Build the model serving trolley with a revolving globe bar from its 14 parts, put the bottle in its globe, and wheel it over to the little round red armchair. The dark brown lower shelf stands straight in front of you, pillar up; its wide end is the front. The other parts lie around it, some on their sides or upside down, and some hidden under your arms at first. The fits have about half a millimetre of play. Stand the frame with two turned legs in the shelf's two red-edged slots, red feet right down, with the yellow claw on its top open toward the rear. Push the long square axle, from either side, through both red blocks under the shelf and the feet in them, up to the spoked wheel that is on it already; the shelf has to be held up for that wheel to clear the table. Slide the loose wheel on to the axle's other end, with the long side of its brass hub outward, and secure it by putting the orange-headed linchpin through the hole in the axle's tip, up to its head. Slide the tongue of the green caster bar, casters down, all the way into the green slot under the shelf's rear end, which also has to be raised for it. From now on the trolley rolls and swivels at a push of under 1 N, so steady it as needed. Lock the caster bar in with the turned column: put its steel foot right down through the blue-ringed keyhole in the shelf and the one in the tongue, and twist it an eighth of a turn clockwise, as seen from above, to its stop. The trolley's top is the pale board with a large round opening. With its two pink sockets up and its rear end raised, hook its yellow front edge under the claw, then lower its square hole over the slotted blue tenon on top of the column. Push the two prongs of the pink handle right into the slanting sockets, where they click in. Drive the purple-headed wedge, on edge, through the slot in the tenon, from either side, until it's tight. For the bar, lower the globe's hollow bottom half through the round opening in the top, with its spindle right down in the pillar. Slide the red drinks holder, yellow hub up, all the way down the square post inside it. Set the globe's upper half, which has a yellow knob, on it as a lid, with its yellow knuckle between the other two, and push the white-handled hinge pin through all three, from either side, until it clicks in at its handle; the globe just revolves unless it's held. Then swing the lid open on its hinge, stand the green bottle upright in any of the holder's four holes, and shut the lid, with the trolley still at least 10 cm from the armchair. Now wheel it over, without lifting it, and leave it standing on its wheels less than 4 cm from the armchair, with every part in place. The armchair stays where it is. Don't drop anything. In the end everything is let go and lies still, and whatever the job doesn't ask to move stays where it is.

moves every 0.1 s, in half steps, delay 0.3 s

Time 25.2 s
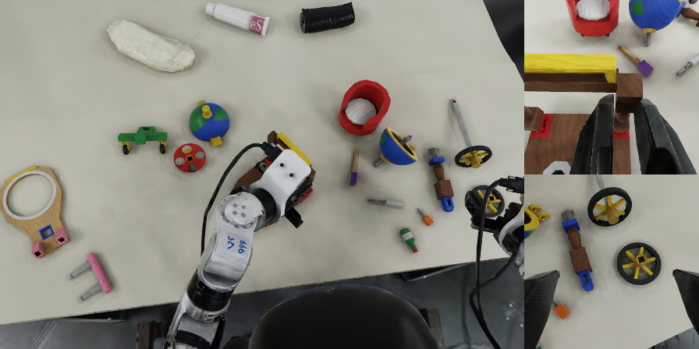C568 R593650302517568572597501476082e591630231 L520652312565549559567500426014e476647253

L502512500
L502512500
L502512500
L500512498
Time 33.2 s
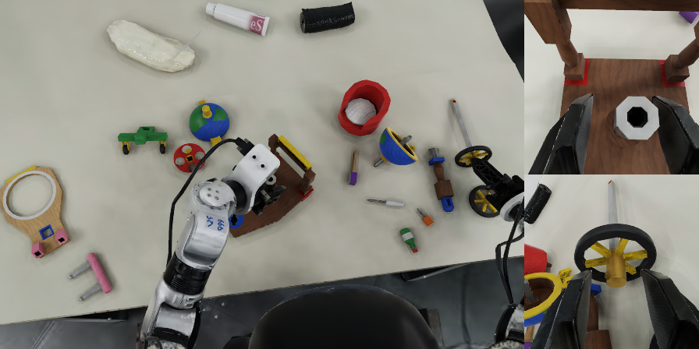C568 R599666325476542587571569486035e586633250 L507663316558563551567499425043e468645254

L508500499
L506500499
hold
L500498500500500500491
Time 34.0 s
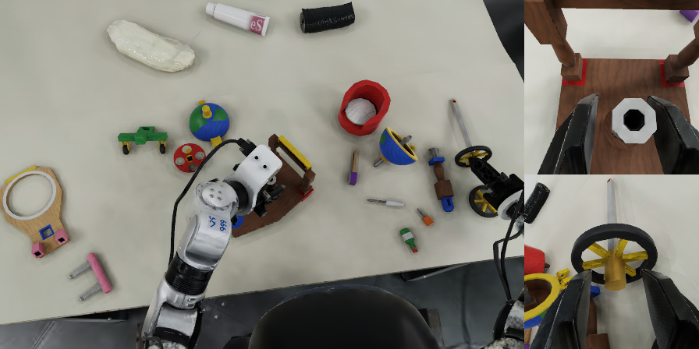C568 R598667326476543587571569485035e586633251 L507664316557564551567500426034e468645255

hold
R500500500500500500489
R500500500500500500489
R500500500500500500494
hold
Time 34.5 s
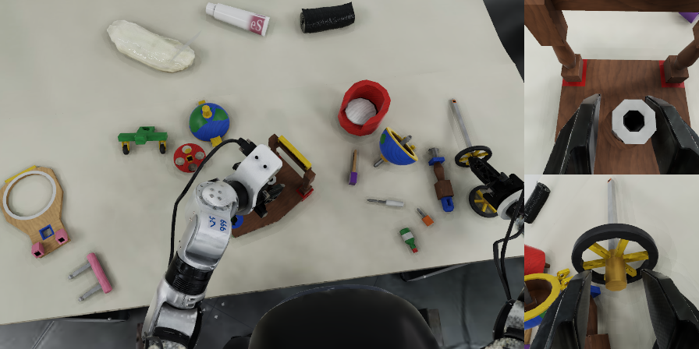C568 R598667326476543587571569486033e586633252 L507664316557564551567500425032e468645255

hold
hold
R500500500500500500476 L500500500500500500468
R500500500500500500476 L500500500500500500468
R500500500500500500488 L500500500500500500482
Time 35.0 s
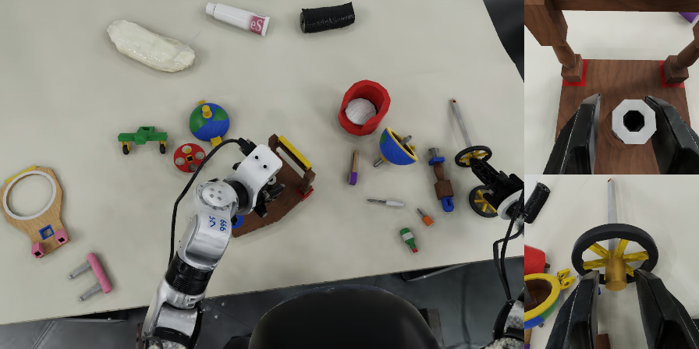C568 R598667326476543587571569486025e586633252 L507664316557564551567500425032e468645255

R500500500500500500488 L500500500500500500481
R500500500500500500488 L500500500500500500481
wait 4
L499484494500506502490
L495468487500512504490
L493462473503526508490
L494466465505536511490
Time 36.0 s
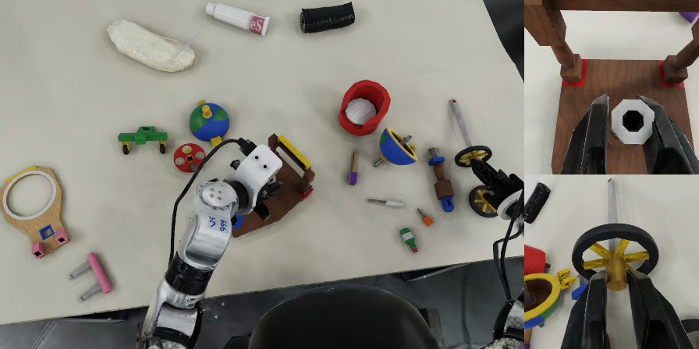C568 R598667326476542587571569486014e586633252 L507664316557564551567500425020e468644255

R500474500500500498490 L495472459507542513490
R500448502500498496490 L499470460507546513490
R485428504508488487490 L498472462509546513490
R477416511515478478490 L496474465509544513490
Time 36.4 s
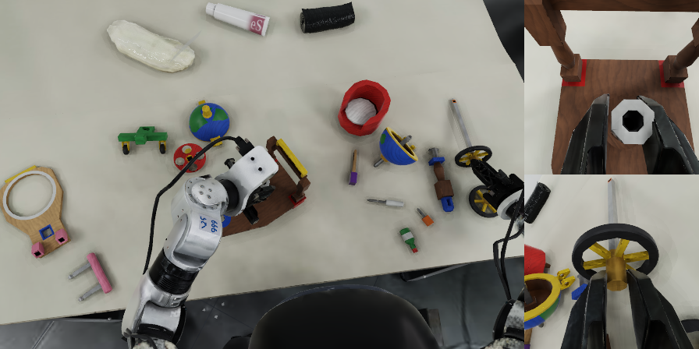C568 R598667326476543587571569485014e586633251 L504659311559568543555505417020e462641256

R463428510517470474490 L494478467509544513490
R455438509515466472490 L491478471511544513490
R445452504513464473490 L491480473513542514490
R443460501513464473490 L489480477513542512490
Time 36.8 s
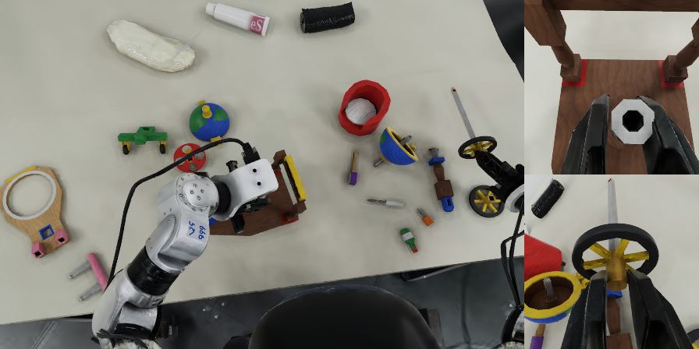C568 R595657327473542586577563494014e588631250 L503656304562572529530512405020e455636256

R440464499513462475490 L488480481515542512490
R438468497513462475490 L486482484515542512490
R436472493513460475490 L484486486515540512490e476464499
R435474490513460477490 L481486488517540512490e476462499
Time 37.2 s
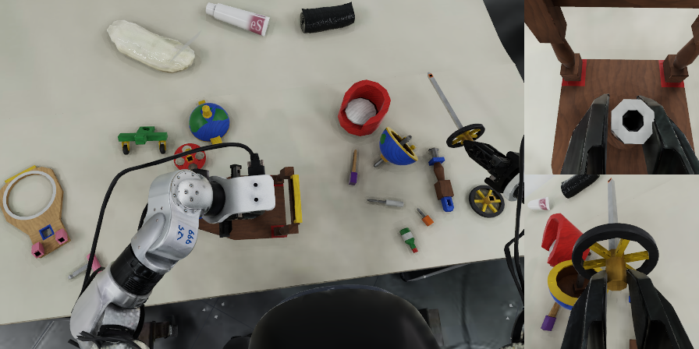C568 R586650327460541582585551516014e589629250 L501653299562577518503520402020e450631256

R435476488512460479490 L483488490517540512490
R435478484512460481490 L487490492517540510490
R436482480512458483490 L482490496517538510490
R438484477512458483490 L478490497519536510490e486470498
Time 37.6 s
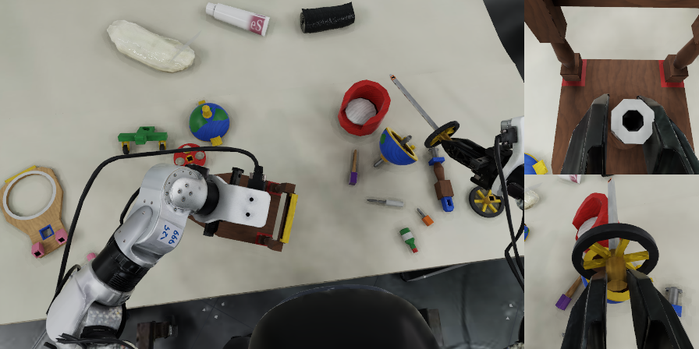C568 R576647326448542574584540537014e590627250 L498652296558581510479527406020e447626256

R441488473510458485490 L478490499521536510490e486466500
R445488469510458485490 L478492497519538508490
R449490468510458485490 L484496498517540506490
R452492466510458485490 L480494502519538508490
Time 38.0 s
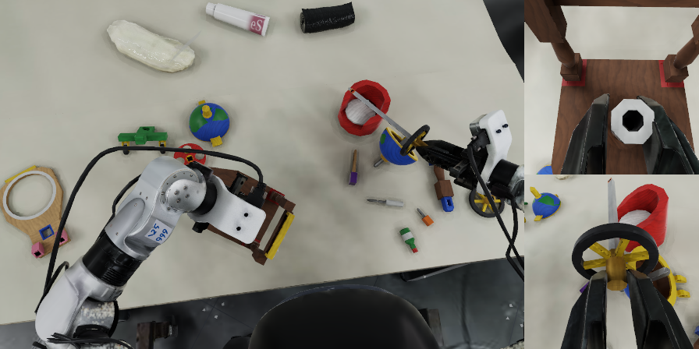C568 R564645323434544561575530559014e591625251 L496651294554584504454533418020e446623256

R456492463510458487490 L479494504521538508490e495474505
R460492461510458487490 L480496502519538508490e495472505
R466494462508458487490 L480498500517538506490
R470494462508458487490 L484500496516538504490
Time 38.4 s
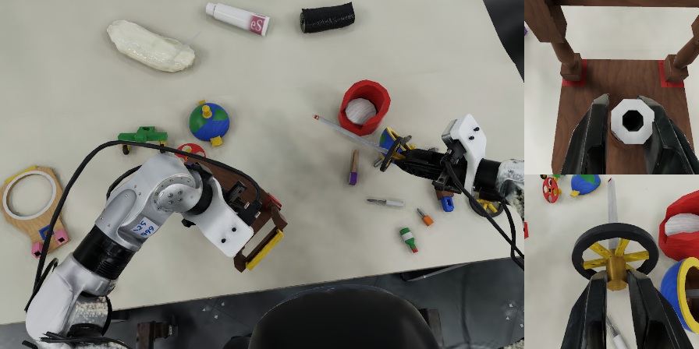C568 R554644316424547544559521578014e591623252 L492651293549587500433537436020e445620256

R478494461508458485490 L482498500516540504490
R482494462510458485490 L482498500516540504490
R490494465510458485490 L482500498516540504490e503476510
R494494469510460485490 L482500496514538504490e501472510
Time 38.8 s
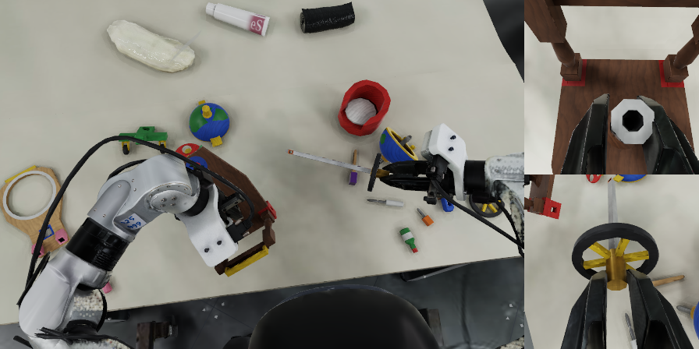C568 R547644309418552524537516592014e591621254 L489652292543590497417538459020e444617257

R500494482507474489490 L488500497508526501490
R504494486508476487490 L494500499502510498490
R505490489510474485490 L499494506
R507490493510478487490 L501490508
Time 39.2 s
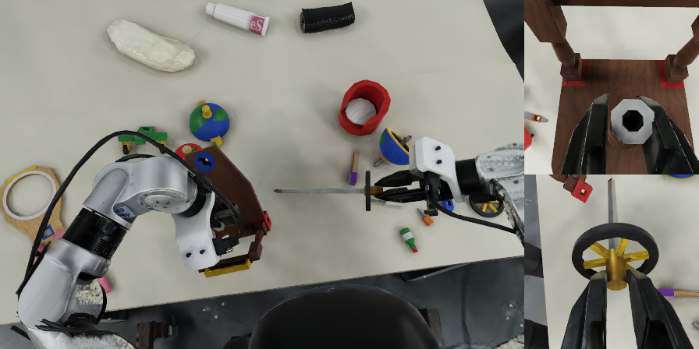C568 R543643301419559503510509599014e591619256 L486653291538592494408537488020e445614259

R502496496507486491490e501474506 L501490508502496496490e498482500
R496498502507492493490e502474504 L501490508502496496490e498482502
R488498501507492495490 L497496506
R484500500504492496490
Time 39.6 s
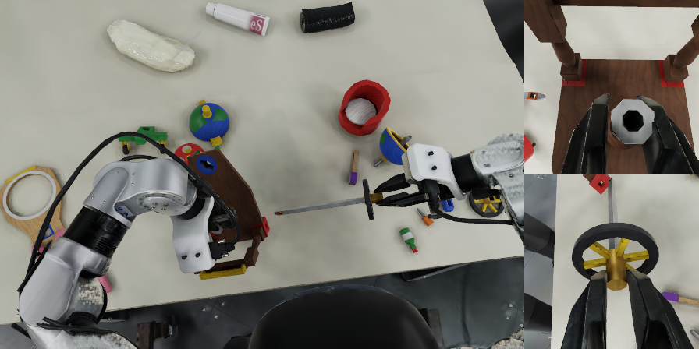C568 R543643299424565493495505600014e591617258 L486654290537593493407537492020e446613260

R492496501504496496490 L500496504
R497496506 L502496502
R499494506 L502496502
R501494508
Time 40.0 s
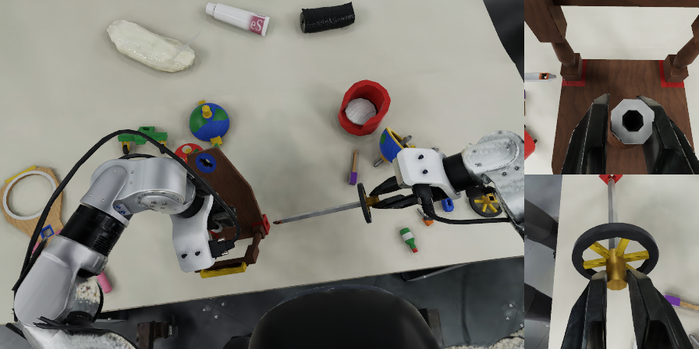C568 R542643298427568490489503599014e591614259 L486654290538592493408537491020e445612260

R501492508
R501492508
R501492508
R501494506
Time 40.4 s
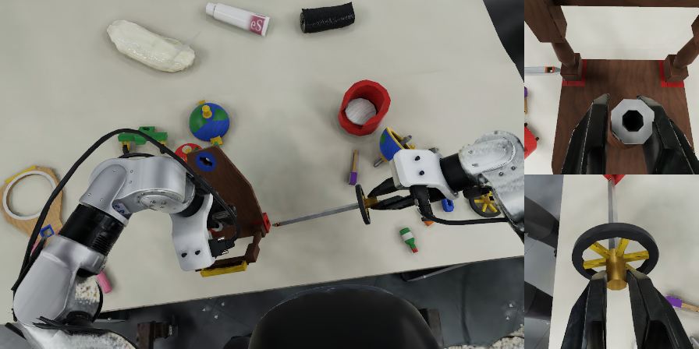C568 R541643297428569489488503599014e590614259 L486653291538592494408538491020e445611260

R502496504
hold
hold
hold
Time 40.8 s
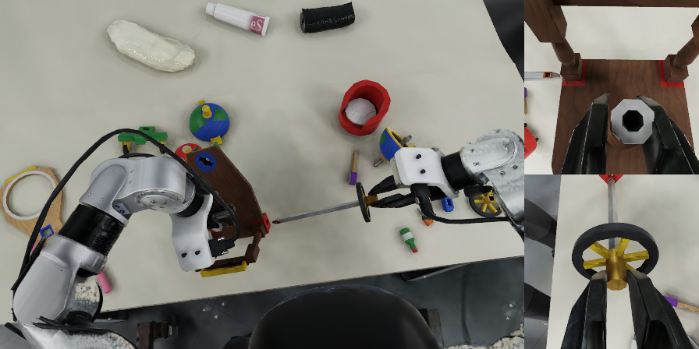C568 R541643298428569490489502599014e590614259 L486653291538592494408538491020e445611260

hold
R498504500498500502490
R496508498
R492510497496502504490
R493510495496502504490
R489508495
R487506494e500490502
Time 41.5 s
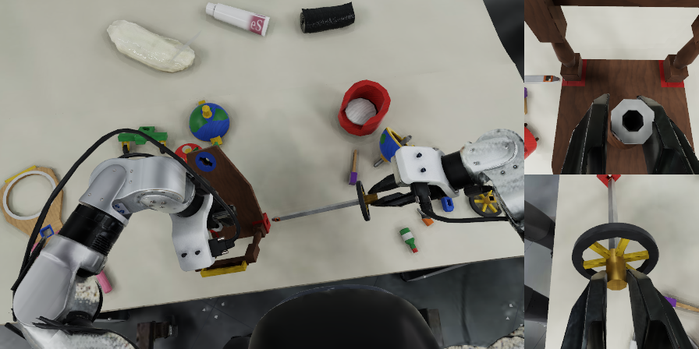C568 R541643299427568491490502599014e590614259 L486653291538592494408538491020e445611260

R485506494e500488504
R487508492
R485508490
R485506492
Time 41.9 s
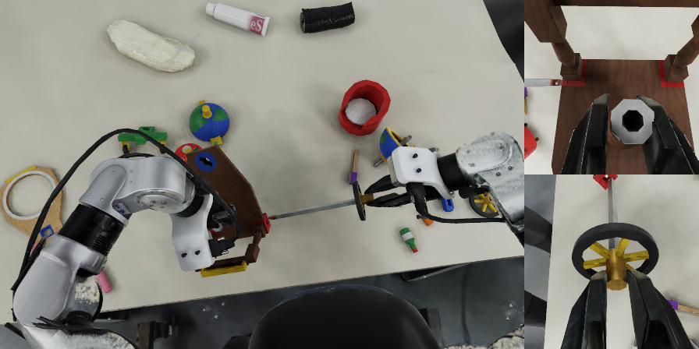C568 R540644299426567492492503600014e590614260 L486653291538592494408538491020e445611260

R483508492
R483508492 L504498500
R481508490 L506498499
R479508490 L508496499
